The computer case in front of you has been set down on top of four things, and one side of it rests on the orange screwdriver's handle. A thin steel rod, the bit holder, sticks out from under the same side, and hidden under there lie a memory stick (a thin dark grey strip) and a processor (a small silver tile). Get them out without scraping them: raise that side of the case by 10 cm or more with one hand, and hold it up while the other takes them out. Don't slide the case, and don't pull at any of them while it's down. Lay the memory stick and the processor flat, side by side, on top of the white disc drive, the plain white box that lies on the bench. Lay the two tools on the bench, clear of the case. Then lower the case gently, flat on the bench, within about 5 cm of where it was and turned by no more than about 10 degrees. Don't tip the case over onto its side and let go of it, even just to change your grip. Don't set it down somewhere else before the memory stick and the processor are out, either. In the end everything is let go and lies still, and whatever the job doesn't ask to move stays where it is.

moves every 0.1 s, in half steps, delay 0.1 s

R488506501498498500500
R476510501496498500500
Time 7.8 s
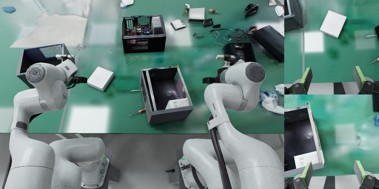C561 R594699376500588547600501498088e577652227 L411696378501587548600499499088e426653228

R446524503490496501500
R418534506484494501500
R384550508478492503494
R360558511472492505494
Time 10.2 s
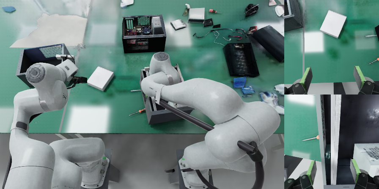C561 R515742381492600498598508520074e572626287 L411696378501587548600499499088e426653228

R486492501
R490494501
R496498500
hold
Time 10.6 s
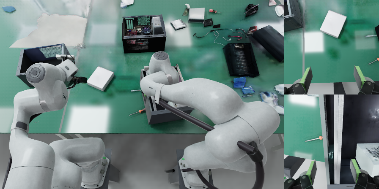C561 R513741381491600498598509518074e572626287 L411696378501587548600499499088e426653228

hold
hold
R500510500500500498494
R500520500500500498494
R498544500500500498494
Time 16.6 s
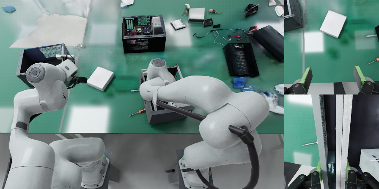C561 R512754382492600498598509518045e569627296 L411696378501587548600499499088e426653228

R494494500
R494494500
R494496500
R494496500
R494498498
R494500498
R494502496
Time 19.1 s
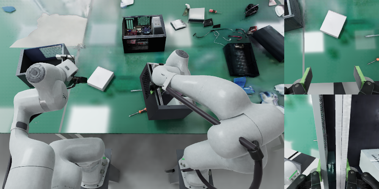C561 R521739385465594494592535515045e576626287 L411696378501587548600499499088e426653228

R570472500495500526490
R570474500495500526490
R572476502495500528490
R572478502493500528490
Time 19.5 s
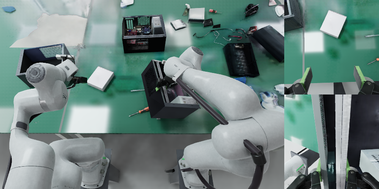C561 R528734386453588493587547515045e579626284 L411696378501587548600499499088e426653228

R574480504493500528490
R574484506493500528490
R574486506491500528490
R573490508491500528490
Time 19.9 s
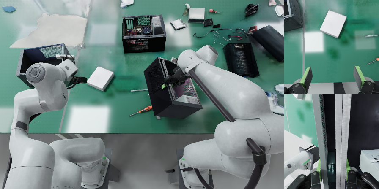C561 R537729387442581491579559515045e581626284 L411696378501587548600499499088e426653228

R556498507493500522490
R549502511493502520490
R543506512491500519490
R541508512491500519490
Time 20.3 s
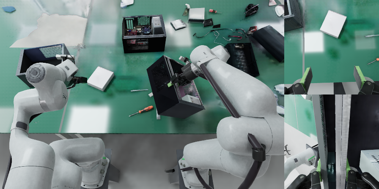C561 R543726387434575490574566514045e583626285 L411696378501587548600499499088e426653228

R535510512491500515490
R533512512493500514490
R531512510493500512490
R531512510493500514490
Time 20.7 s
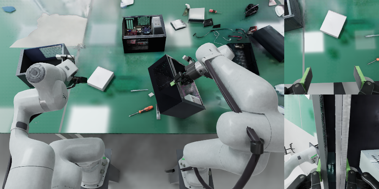C561 R546725388431571489570570514045e583626287 L411696378501587548600499499088e426653228

R530512508493500514490
R530512508493500514490
R528512509493502512490
R522514507495502510490
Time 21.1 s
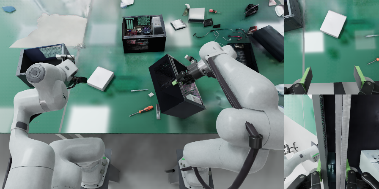C561 R549724388428569488567573514045e583626289 L411696378501587548600499499088e426653228

R518514507494502508490
R516516505494500508490
R516516503494500506490
R516516503494500506490
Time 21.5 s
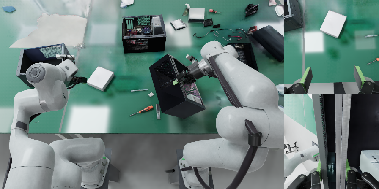C561 R549724389428568487567573513045e583626290 L411696378501587548600499499088e426653228

R516516503496502506490
R514516503496502506490
R510516501
R504518500
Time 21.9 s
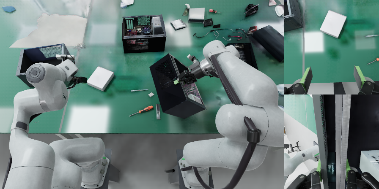C561 R551724389425565488564576513045e583626292 L411696378501587548600499499088e426653228

R500518498
R498518498
R496518498
R498518498
R498518498
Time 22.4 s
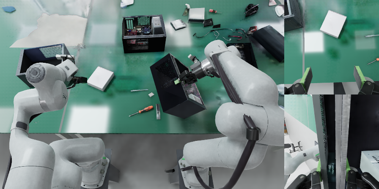C561 R551724389425565487563576512045e583626293 L411696378501587548600499499088e426653228

R498518498
R500518498
R500518498
R502518498
R502518498
R504514498498498498490 L512508499498504500500
R508510500498494498490 L522518501496508502500
R514508499498494502490 L552540501492518504491
R522506501496496504490 L580560502488530507491
R532504504498496506490 L610584502485540511487
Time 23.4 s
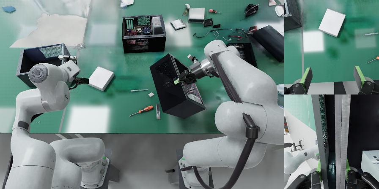C561 R551724389424563485562577512044e584626294 L415700377502589546600501494080e424652229

R540504506499496510490 L630598505483548511495
R546504508499498512490 L641606509483552511491
R550504507499498514490 L645610510481554511495
R550504507499498514490 L645612510479554511491
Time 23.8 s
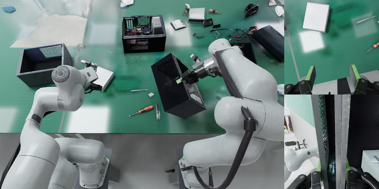C561 R555723390420558484557581511044e584627298 L434715376505593537595507471070e417647235

R550506507499498514490 L645612510479554511500
R550506507499498512490 L645612510477554511492
R548508507499496512490 L645614512477554511495
R548508507499496512490 L645610514477554511492
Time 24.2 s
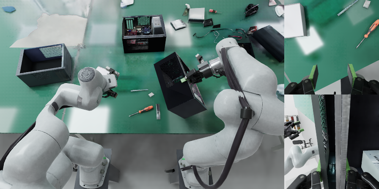C561 R561722391416551484550586509044e585628304 L454731376507596526584509446062e415636251

R548510507499496512490 L647610516477552511495
R548510507499496512490 L651610518475552511491
R548512507499496512490 L653612516475552511495
R548512505499496512490 L653614518475552511493
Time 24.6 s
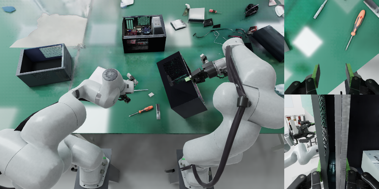C561 R566722393412544483543590508044e587630311 L474746376505599515567508426053e421628275

R548514505499498512490 L651616518475552511500
R548514505499498512490 L635616521478546509500
R546514506499498512490 L621614524482540509500
R546516506499496512490 L597612525488528507500
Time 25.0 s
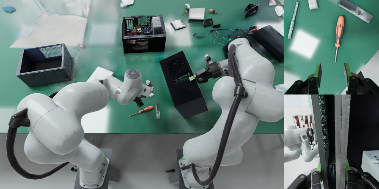C561 R572722394408536483536593506044e589633319 L494762376501600503548502412051e433627300

R546516506499496512490 L579610524492520504500
R546518506499496512490 L561598523496510502500
R546518506499496512490 L551588519
R544520504499496512490 L539566518
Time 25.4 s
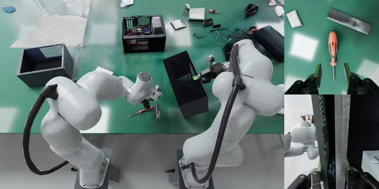C561 R578723395406528482528596505044e591636326 L503777378500600499540499408051e443633316

R542520504499496510490 L529546514
R536518502500496508490 L519526515
R530518500500496506490 L511510513
R524516499 L505502514
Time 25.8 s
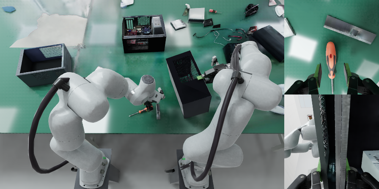C561 R583724396404521482521598503044e594641332 L506783378500600498540498408051e446636323

R518516499502496502490 L503500512
R512514497 L501500510
R508512496 L501500510
R504512496502496496490 L502500508
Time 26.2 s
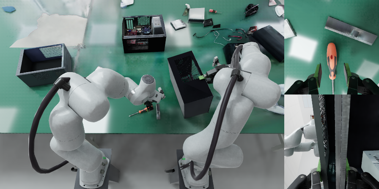C561 R585724397403518482518598503044e596643334 L506783379500600499540499408051e447637323

R502512496502496496490 L502500506
R502512496502496494490
R502512496502496494490
R502512496502496494490
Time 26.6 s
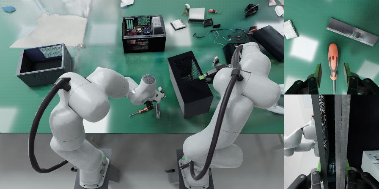C561 R585724397403518482518598503044e596643334 L507783380500600500540500409051e447637323

R502512496502496494490
R502512496502496494490
R502512496502496494490
R502512496502496494490
R502512496502496494490
R502512496502496494490
R502512496502496494490 L498512498500502500491
R502512496502496494490 L496524496500502500491
R502512496502496494490 L494540494500502500491
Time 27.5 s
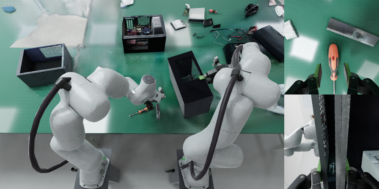C561 R585724397403518482518598503044e596643334 L507784380500600500540500408043e448637324

R502512496502496494490 L491552490
R502512496502496494490 L493548490
R502512496502496494490 L495536490
R502512496502496494490 L498520492
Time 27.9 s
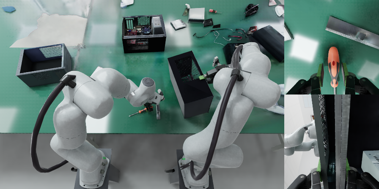C561 R585724397403518482518598503044e596643334 L506791379500600499539500408042e449640327

R502512496502496494490 L498504496
R502512496502496494490 L500496498502500500460
R502512496502496494490 L500494500502500500460
R502512496502496494490 L500494500502500500460
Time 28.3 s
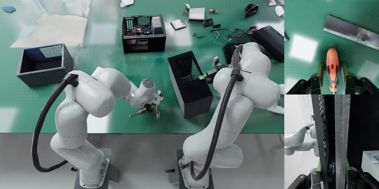C561 R585724397403518482518598503044e596643334 L506792379500600499539500408026e450641328

R502512496502496494490 L498494498500500500474
R502512496502496494490 L496486498500500500477
R502512496502496494490 L496478498500500500477
R502512496502496494490 L482452497500500500477
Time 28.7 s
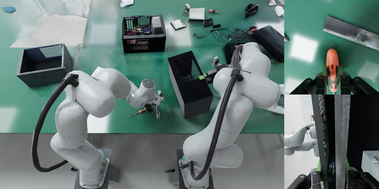C561 R585724397403518482518598503044e596643334 L506792379500600500539500408023e450640328

R502512496502496494490 L466428494
R502512496502496494490 L419418482
R502512496502496494490 L376418466
R502512496502496494490 L335440451
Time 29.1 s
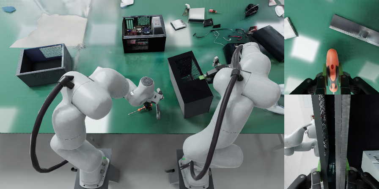C561 R585724397403518482518598503044e596643334 L501785381500600501540501408023e446637323

R502512496502496494490 L311462442
R502512496502496494490 L325492441
R502512496502496494490 L347512448500500498490
R502512496502496494490 L392528460
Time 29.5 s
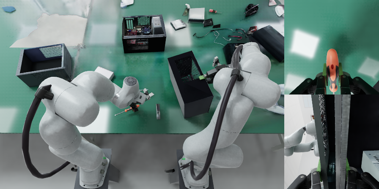C561 R585724397403518482518598503044e596643334 L476784375498600500541500409023e437631315

R502512496502496494490 L428536470
R502512496502496494490 L463532480
R502512496502496494490 L481528489
R502510496502496494490 L490524495
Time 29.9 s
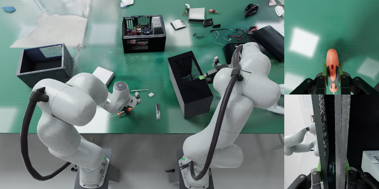C561 R585724397403518482518598503044e596643334 L468788372499600500542501409023e435631315

R502510496502496494490 L492520496
R502512496502496494490 L492516496
R502512496502496494490 L492512498
R502510496502496494490 L492508498
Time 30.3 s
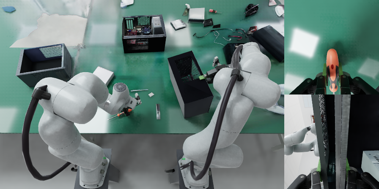C561 R585724397403518482518598503044e596643334 L468789372500600500541500409023e436631317

R502512496502496494490 L494508500
R502510496502496494490 L494508500
R502510496502496494490 L494506500
R502510496502496494490 L494506500
R502510496502496494490 L494504500
R502510496502496494490
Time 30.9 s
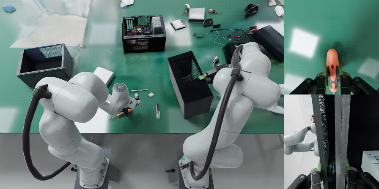C561 R585724397403518482518598503044e596643334 L467790372500600500541500409023e436632318

R502510496502496494490
R502510496502496494490
R502510496502496494490 L502498498
R502510496502496494490 L504498498
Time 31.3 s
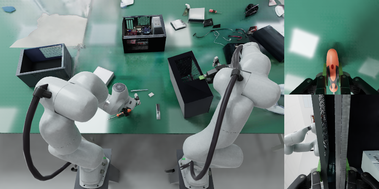C561 R585724397403518482518598503044e596643334 L467791372500600500540500408023e436632318

R502510496502496494490 L502498498
R502510496502496494490 L502498498
R502510496502496494490 L502498498
R502510496502496494490 L502498498
R502510496502496494490
R502510496502496494490
R502510496502496494490
R502510496502496494490
R502510496502496494490
R502510496502496494490 L500498500500500500515
R502510496502496494490 L500496500500500500515
R502510496502496494490 L500496500500500500515
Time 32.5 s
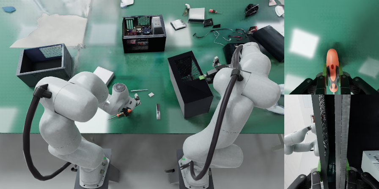C561 R585724397403518482518598503044e596643334 L467791371500600500540500408027e436632318

R502510496502496494490 L500494500500500500510
R502510496502496494490 L500482502
R502510496502496494490 L500470506
R502510496502496494490 L508446530500502500500
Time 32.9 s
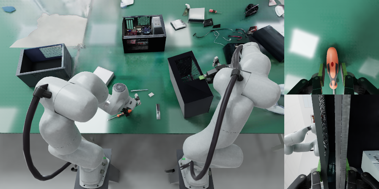C561 R585724397403518482518598503044e596643335 L467790372500600500540500408038e435631317

R502510496502496494490 L515422551500504500500
R502510496502496494490 L529424597498514500500
R502510496502496494490 L543436630498524500500
R502510496502496494490 L554462659496532500500
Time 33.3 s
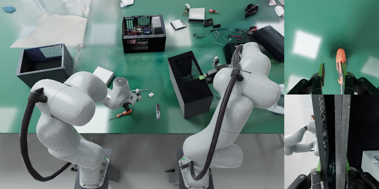C561 R585724397403518482518598503044e596643335 L470780383500600502534502406038e434631316

R502510496502496494490 L561490677496536500500
R502510496502496494490 L567522677494536500500
R502510496502496494490 L571544674492536502500
R502510496502496494490 L573566638490528503500
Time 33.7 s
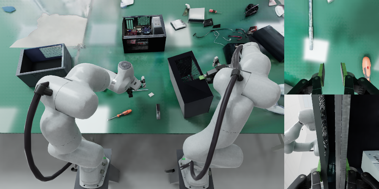C561 R585724397403518482518598503044e596643335 L478775406501600504517503401038e436635325

R502510496502496494490 L576578606492520502500
R502510496502496494490 L564572565492512502500
R502510496502496494490 L552562535494506504500
R502510496502496494490 L535540518494504504500
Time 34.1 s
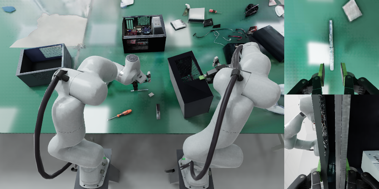C561 R585724397403518482518598503044e596643335 L487784419502600502509501400038e440644338

R502510496502496494490 L521522509496502504500
R502510496502496494490 L508510508
R502510496502496494490 L502508506
R502510496502496494490 L502508504496500504500
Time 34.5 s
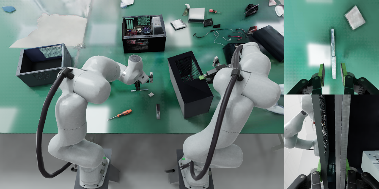C561 R585724397403518482518598503044e596643335 L489786420502600501508501400038e442647341

R502510496502496494490 L502508502496500504500
R502510496502496494490 L502510504
R502510496502496494490 L504510504
R502510496502496494490 L502510504
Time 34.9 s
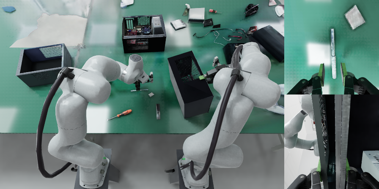C561 R585724397403518482518598503044e596643335 L490786420501600500507500400038e442647341

R502510496502496494490 L500506502
R502510496502496494490
R502510496502496494490
R502510496502496494490 L498496500
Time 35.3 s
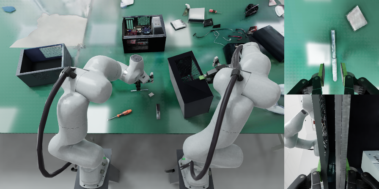C561 R585724397403518482518598503044e596643335 L490787420500600499508499400038e443648342

R502510496502496494490 L498496498
R502510496502496494490 L498496498
R502510496502496494490 L498496498
R502510496502496494490 L498496498
R502510494502496494490 L498496498
R502510496502496494490 L498496498
R502510494502496494490 L498496498
R502510496502496494490 L500502496500500500491
R502510496502496494490 L500508494500500500491
R502510496502496494490 L500514494500500500491
